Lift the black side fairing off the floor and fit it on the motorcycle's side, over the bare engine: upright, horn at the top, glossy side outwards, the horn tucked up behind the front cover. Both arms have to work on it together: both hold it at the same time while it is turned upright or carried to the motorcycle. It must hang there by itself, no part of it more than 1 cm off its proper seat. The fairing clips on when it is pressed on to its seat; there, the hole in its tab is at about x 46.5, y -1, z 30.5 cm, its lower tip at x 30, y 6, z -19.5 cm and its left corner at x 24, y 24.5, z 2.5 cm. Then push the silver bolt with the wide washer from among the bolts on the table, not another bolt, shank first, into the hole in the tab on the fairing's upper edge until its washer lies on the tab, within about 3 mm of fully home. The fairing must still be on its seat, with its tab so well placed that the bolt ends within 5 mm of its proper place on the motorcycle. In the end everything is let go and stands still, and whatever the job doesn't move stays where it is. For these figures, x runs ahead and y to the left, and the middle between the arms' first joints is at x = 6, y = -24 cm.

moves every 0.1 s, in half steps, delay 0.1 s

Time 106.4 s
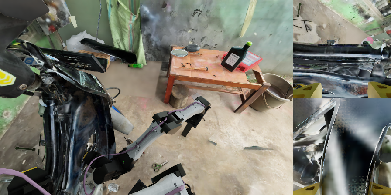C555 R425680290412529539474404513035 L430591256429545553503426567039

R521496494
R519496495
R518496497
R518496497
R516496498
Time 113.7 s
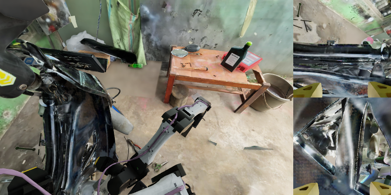C555 R442676283413531538471405511044 L430591256429545553503426567039

R497494502
R497496502
R497496502
hold
hold
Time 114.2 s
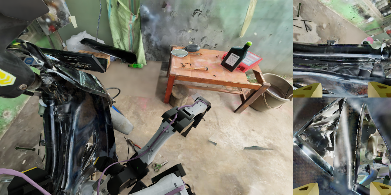C555 R442675283413531538471405511044 L430591256429545553503426567039

hold
hold
hold
R527490509494498495487
R555480519489496488487
R577472525482492483492
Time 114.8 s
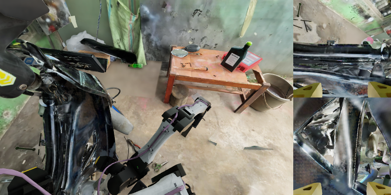C555 R444675285413532538470405511035 L430591256429545553503426567039

R560474512480494487500
R559484515481492485500
R568504516481490479500
R586516527484488472500
R567514515487490477500
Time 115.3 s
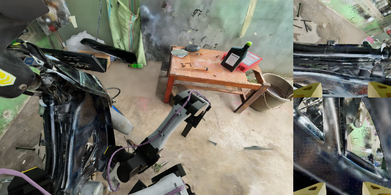C555 R455666292415542531463409520031 L430591256429545553503426567039

R561502517484490479500
R564502524483490478500
R576508540484488472500
R572500548479496476500
R566494553475504481500
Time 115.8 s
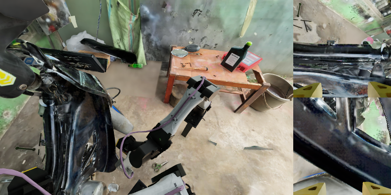C555 R468661298418553521452416526031 L430591256429545553503426567039

R562498561477510483500
R548514544483508485500
R550516545483510485500
R552514548482512483500
R561506564479514483500
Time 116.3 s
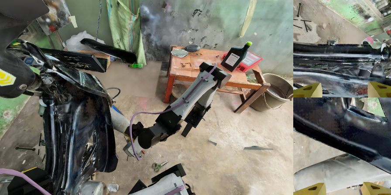C555 R477654308421559516450423540031 L430591256429545553503426567039

R550502552483512485500
R550502552482512486500
R553510553481512482500
R561514564480514480500
R550514550484510482500
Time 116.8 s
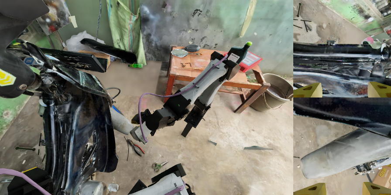C555 R485648319424563514452430553031 L430591256429545553503426567039

R552512548482510483500
R554516552481510482500
R563518563479514479500
R564514567475516481500
R564516564475518481500
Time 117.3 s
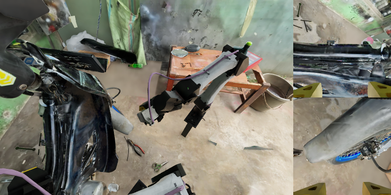C555 R494643332426566511456440567031 L430591256429545553503426567039

R558526554480516480500
R557528555481522482500
R555530559483528485500
R547530552486526485500
R544526557488530487500
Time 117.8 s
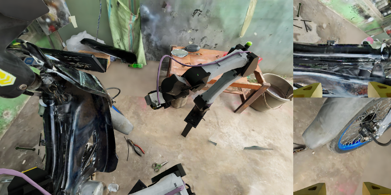C555 R503639346428568513467450580031 L430591256429545553503426567039

R541524564486534488500
R536528553489530488500
R536526558487530490500
R536524563486532491500
R527526552487528490500
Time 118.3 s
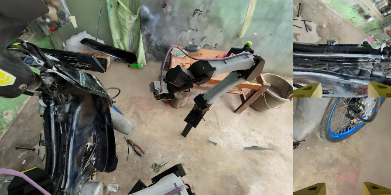C555 R509638358430568522485456588031 L430591256429545553503426567039

R528524557486530491500
R526524558483532491500
R522524546486524491500
R523522550484528492500
R521520554482530493500
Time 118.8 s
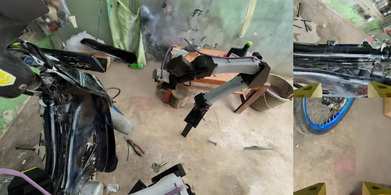C555 R514637373435569533507462592031 L430591256429545553503426567039

R517522542484524492500
R519516551482528493500
R518512554480528497500
R514510542483524498500
R514506548482526499500
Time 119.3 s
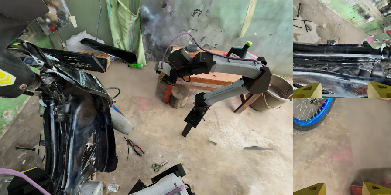C555 R519637386443571541527469591031 L430591256429545553503426567039

R513504550480528500500
R511504544482524499500
R516508548482526499500
R519510551478528501500
R513510540482524499500
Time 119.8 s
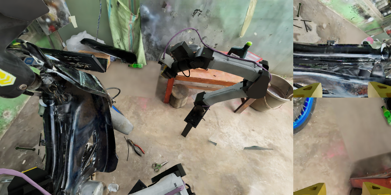C555 R523636397449572547545476586031 L430591256429545553503426567039

R520510545480526500500
R524510547478528501500
R523510543481524502500
R530512545481528502500
R532512546480528503500
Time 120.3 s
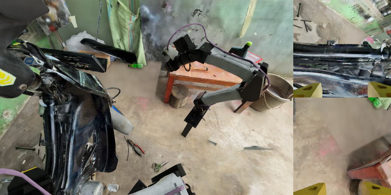C555 R530636409458574552563482576031 L430591256429545553503426567039

R525512539481524502500
R534512545481526502500
R540514545481528502500
R536514541481526502500
R542516546481528502500
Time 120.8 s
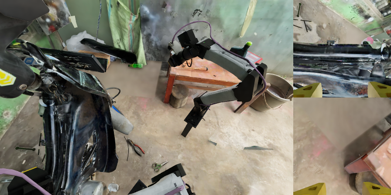C555 R541636420468576556579488560031 L430591256429545553503426567039

R544516545482528503500
R540516540482526503500
R547518545482528503500
R548518546481528505500
R545518543482526506500
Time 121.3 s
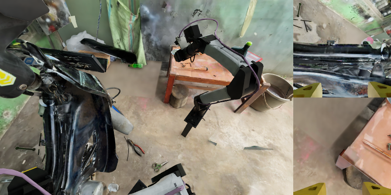C555 R551637428477578558589492546031 L430591256429545553503426567039

R551518544482528506500
R551518544482528506500
R548518544482526506500
R553522543482528506500
R554524542482528506500
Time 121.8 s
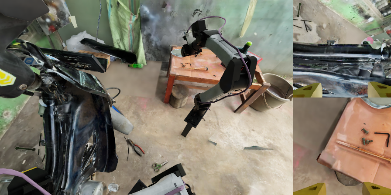C555 R564637438488581558596495526031 L430591256429545553503426567039

R552522538483528508500
R556522540482528506500
R560524540480528507500
R556526538480526507500
R561530531479526506500
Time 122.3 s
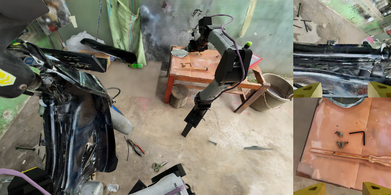C555 R577638447498583555600498507031 L430591256429545553503426567039

R564534524479524506500
R573534523479526506500
R577536519479526506500
R576538517478524507500
R575538516479522506500
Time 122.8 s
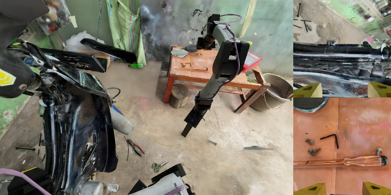C555 R594640452507586550599499489031 L430591256429545553503426567039

R556536510480516507500
R545536506482514506500
R538534504482512506500
R536534505482512506500
R534534505484510505500
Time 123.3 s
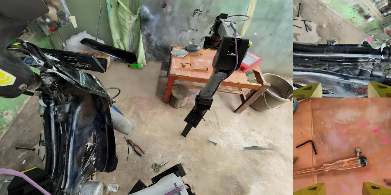C555 R606642455512589545597499477031 L430591256429545553503426567039

R527536502485508507500
R520534500485506507500
R517532502485506507500
R514532502485504507500
R512532503485504507500
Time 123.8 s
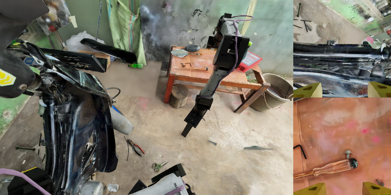C555 R612643455514589543596499471031 L430591256429545553503426567039

R513534500485504507500
R510534500486504505500
R504534499486502505500
R502532499486502505500
R500532500486502505500
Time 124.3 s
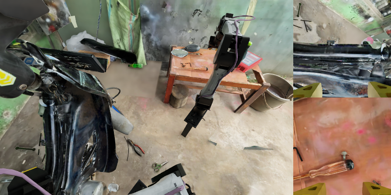C555 R614643456514590541595499470031 L430591256429545553503426567039

R500532500486502505500
R500530500486502505500
R499530498488502504500
R500526497489500506500
R499518496492500503500
R499508496
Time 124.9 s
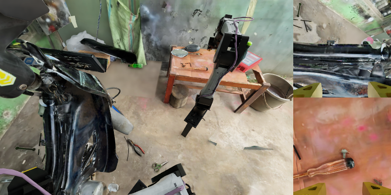C555 R614646456513592537595499469031 L430591256429545553503426567039

hold
hold
hold
R500496503
hold
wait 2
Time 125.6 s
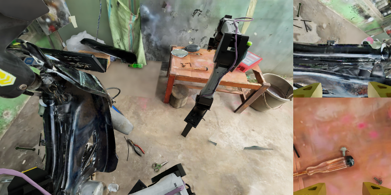C555 R614647455513592536595499469031 L430591256429545553503426567039

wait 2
R506526511486500505500
R511550522473500511500
R514578525461498515500
R510596513455498517500
R500570493465496514500
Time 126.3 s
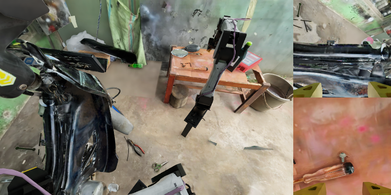C555 R617654461509596525595499469031 L430591256429545553503426567039

R496564488470496513500
R496560488476496511500
R496560495477496510500
R497566492480496510500
R494558489483496508500
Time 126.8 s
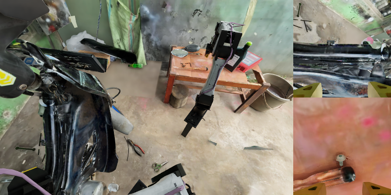C555 R618667462504600509595499469031 L430591256429545553503426567039

R494546492489496506500
R495538494494496505500
R495538494494496505500
R494540492494496505500
R494542489491496504500
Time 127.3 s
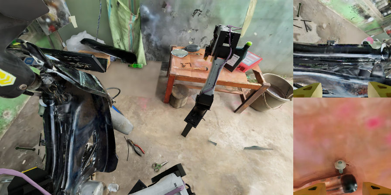C555 R618673463502600506595500469031 L430591256429545553503426567039

R493542488491496504500
R494542489491496504500
R493538488492496506500
R493534488494496505500
R493528488494496505500
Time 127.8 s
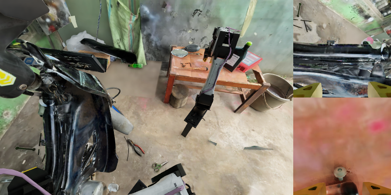C555 R619677463501600504595500469031 L430591256429545553503426567039

R493522488494496505500
R493520488494496505500
R493520488494496505500
R493520488494496505500
R493518488494498502500
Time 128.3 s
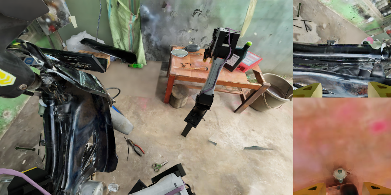C555 R618678463501600504595500470031 L430591256429545553503426567039

R496514491
R496506495
hold
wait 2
R499512498
R499524498
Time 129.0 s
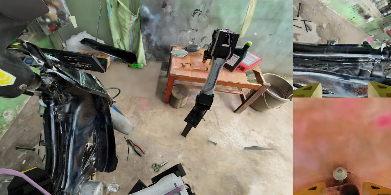C555 R618680461500600501596501470031 L430591256429545553503426567039

R499530498
R501524502
R502520506
R502518506
R501520504
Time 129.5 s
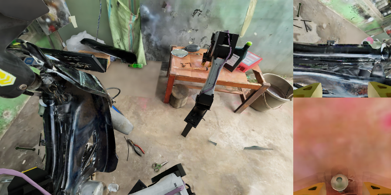C555 R617685460500600501596501470031 L430591256429545553503426567039

R501520502
R501516502
R501512502
R501512502
R501508502
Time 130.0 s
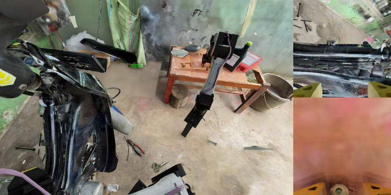C555 R617688460500600501596501470031 L430591256429545553503426567039

R501506502
R501504502
R501504502
R501504502
R501504502
R501504502
R501504502
R501504502
R501504502
R497500502
R494498505
R494498505500500500482
R494498505500500500482
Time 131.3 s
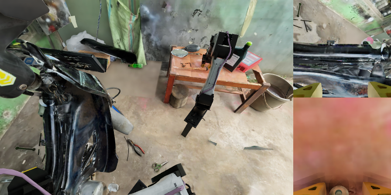C555 R617688460500600501596501470027 L430591256429545553503426567039

R494498505500500500489
R494498505
R494498505
R494498505
R494498505
R495498504
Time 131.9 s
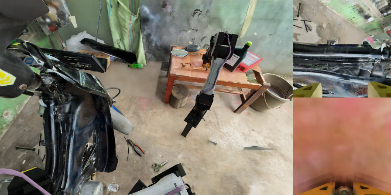C555 R617688460500600501596501471015 L430591256429545553503426567039

hold
hold
hold
hold
R501490502
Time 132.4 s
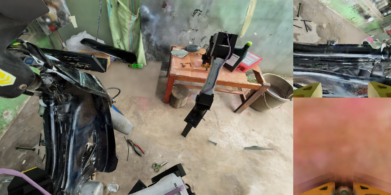C555 R616688461500600501596501471015 L430591256429545553503426567039

R502480506
R509476521
R510478530
R508488524
R504500515
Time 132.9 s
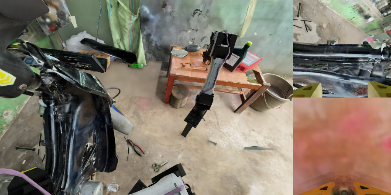C555 R618685466501600504596500471015 L430591256429545553503426567039

R502506509
R504508512
R504506512
R503504510
R502506509
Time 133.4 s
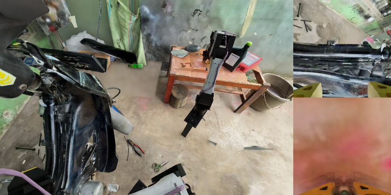C555 R619687469500600502596501470015 L430591256429545553503426567039

R502510506
R500512503
R498508501
hold
hold
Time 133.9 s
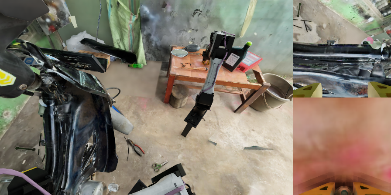C555 R620689470500600501596501470015 L430591256429545553503426567039

hold
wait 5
R501498502500500500510
R501498502500500500510
R501498502500500500507
hold
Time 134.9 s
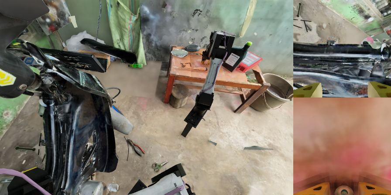C555 R620688470500600501596501470024 L430591256429545553503426567039

hold
hold
R498498494504500499500
R498496487509500498500
R495496481515500496500
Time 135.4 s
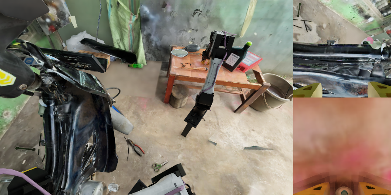C555 R620688471500600503596501471024 L430591256429545553503426567039

R493490478516500495500
R495490481516500495500
R499494488515500496500
R500498493512500496500
R501498494509500498500
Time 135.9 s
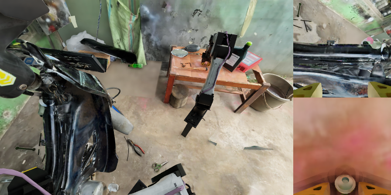C555 R618689467503599511596501471024 L430591256429545553503426567039

R501500494
R501500494
R500502490
R500502490
R500500490
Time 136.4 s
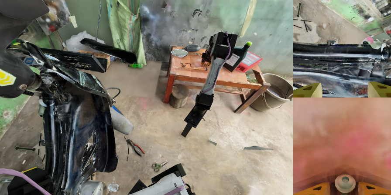C555 R618688467503599513596500471024 L430591256429545553503426567039

R500500490
R500500490
R500500493
R501500494
R500500493
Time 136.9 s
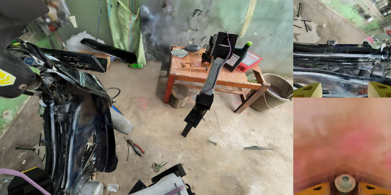C555 R618688467504599514596500471024 L430591256429545553503426567039

R498500494
R496500495
R496500495
R496500495
R498502494
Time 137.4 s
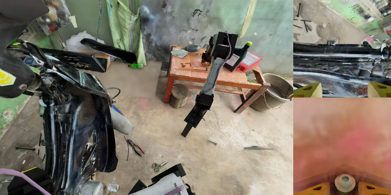C555 R618688467504599515596501471024 L430591256429545553503426567039

R498500494
R498500494
R498502494
R499500496
R498500494
R500498493
R500498493
R501500494
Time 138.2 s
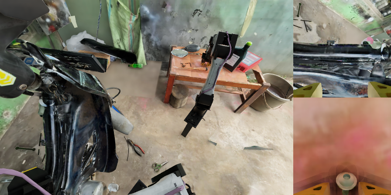C555 R618688467503599514596502471024 L430591256429545553503426567039

hold
hold
hold
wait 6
R503500500500502497476
R503500500500502497476
